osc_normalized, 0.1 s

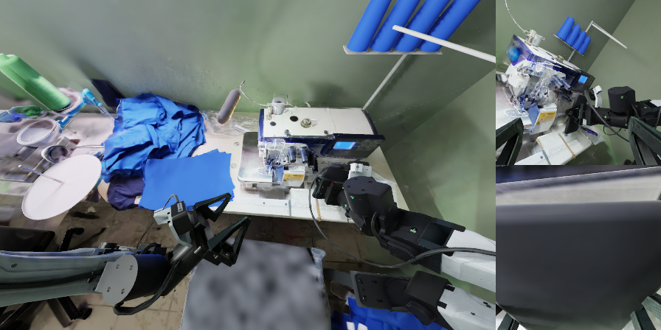R 285 -245 110, 80 5 -59, 0 -100 -9, 92. L 137 47 245, 73 -66 17, -63 -55 56, 97. Camera 62 -3 566, 50 8 -86, 9 -100 -4

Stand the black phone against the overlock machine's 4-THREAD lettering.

[0.012, 0.000, -0.013, -0.018, -0.002, -0.004, -0.63, 0.000, 0.000, 0.000, 0.000, 0.000, 0.000, -1.00]
